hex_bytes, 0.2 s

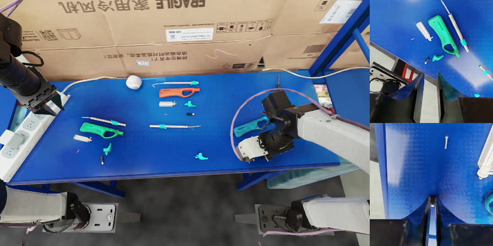R 288 688 217, 0 100 -1, -36 1 93, 7. L -359 513 273, -11 98 14, 72 -1 70, 19. Camera 702, -1 91 41, 100 1 0

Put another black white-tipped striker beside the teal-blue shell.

8048107DE7DB7F5800D04800800800800800800CBC
